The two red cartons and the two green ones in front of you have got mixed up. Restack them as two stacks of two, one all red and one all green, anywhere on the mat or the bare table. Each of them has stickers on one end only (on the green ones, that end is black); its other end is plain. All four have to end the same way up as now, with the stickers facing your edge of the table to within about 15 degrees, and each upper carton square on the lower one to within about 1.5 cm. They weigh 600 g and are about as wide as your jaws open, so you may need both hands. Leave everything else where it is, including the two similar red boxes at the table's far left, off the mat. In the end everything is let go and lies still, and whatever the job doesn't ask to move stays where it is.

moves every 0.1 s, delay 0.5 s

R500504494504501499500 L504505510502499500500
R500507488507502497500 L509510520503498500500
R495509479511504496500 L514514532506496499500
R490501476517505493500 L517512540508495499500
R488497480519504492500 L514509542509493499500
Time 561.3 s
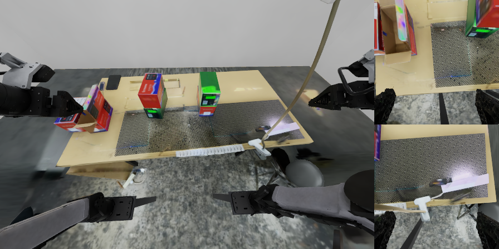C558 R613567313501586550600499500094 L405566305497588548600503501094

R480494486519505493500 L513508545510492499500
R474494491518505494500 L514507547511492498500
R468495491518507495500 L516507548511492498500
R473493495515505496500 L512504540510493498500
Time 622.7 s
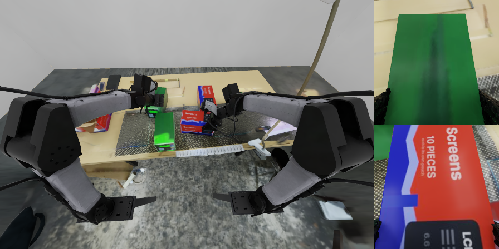C558 R520625334431572511518502598089 L452620369506572569599501490092

R491458520509498507490 L506451521511500497490
R490453520509499508490 L506451521512500497490
R489448519510498509490 L506452523514499497490
R488446519510498509490 L506454525515499497490
R488446518509498510490 L506454526516499496490
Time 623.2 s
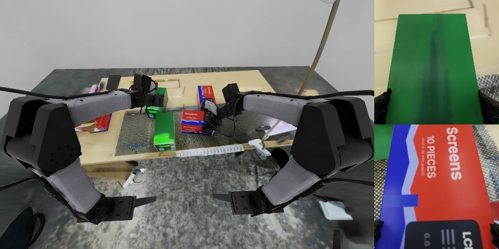C558 R520625334432572510518502598087 L452620369506573568599501490090

R489453515509498510490 L506454526516499496490
R489461513508498510490 L506454526516499496490
R489467510508497510490 L506454526516499496490
R489467511508497510490 L506454526516499496490
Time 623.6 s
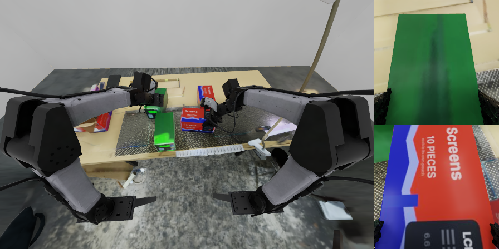C558 R520621337433574510518503598087 L452619368507576565599501489090

R489465513510498510490 L506454526517499496490
R488463514511498510490 L506454526517499496490
R488463514511498510490 L506456526516499496490
R489462515511498510490 L506457525516499496490
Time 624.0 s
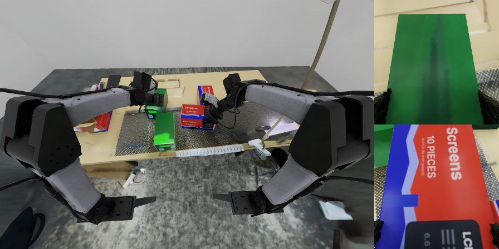C558 R520617338433574511518502598087 L452619367507576564599501489090

R489462515511498511490 L506453526516499496490
R489462515511498511490 L506450526516499497490
R488462514511498511490 L506449526515499497490
R488462514511497511490 L506451525515499497490
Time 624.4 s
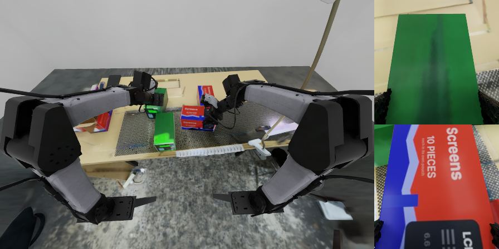C558 R520618337434575509518505598087 L452618368507576564599501489090

R488462514511498511490 L505454523514499497490
R488462514511498511490 L505457521513499497490
R488462514511497511490 L505458521513499497490
R488463514511497511490 L505456522513499497490
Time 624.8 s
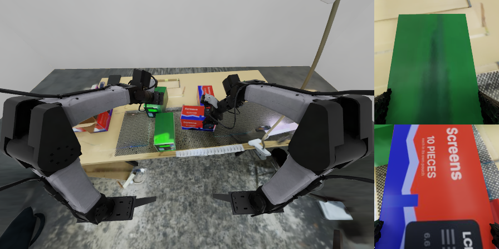C558 R520618337434575509518505598087 L453616368507576565599501489090

R488462514511498511490 L505458522514499497490
R488462514512497511490 L505461521514499497490
R488463514511497511490 L505464520514499497490
R488462515511498511490 L505464520513499497490
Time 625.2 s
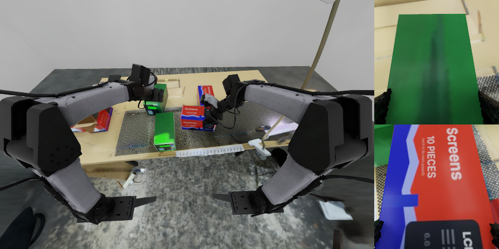C558 R520618337434575509518505598087 L453612370507575566599501489090

R488463514511497511490 L505464520514499497490
R488462514511497511490 L505464520514499497490
R488462514511498511490 L505464521514499497490
R488462514511497511490 L505464521514499497490
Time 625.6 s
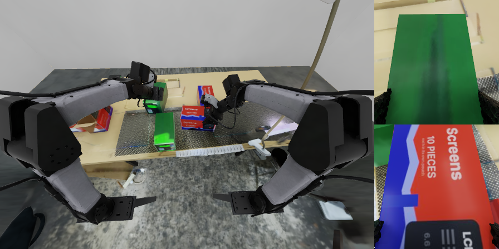C558 R520618337434575509518505598087 L453610370507575566599501489090

R488463515512497511490 L505464521514499497490
R489459512513500510490 L505460523514498497490
R490455510514503510490 L505456524515498497490
R495449503515508509490 L503458527513496498490
R498441496516512509490 L501466528509495499490
R499425489517516510490 L500462528508494500490
R493426498518512512490 L499469522507495500490
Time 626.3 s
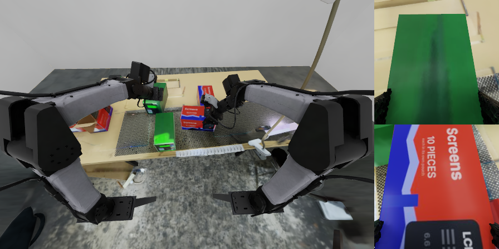C558 R520618337434575509518505598087 L453610370507575566599501489090

R491423497519513512490 L497462518507494501490
R488421498518516512490 L501453510508494501490
R488417493517521511490 L505444506509494501490
R487424500517516512490 L505451504509495500490
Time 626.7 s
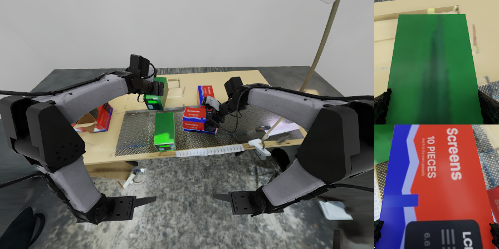C558 R523618333438577513527506596087 L454604375508573568599500489090

R484415511519517514490 L504446491510495499490
R487431516517512513490 L500459493509494499490
R484418522520516513490 L496447481510493499490
R485417523522511513490 L494444485512494499490
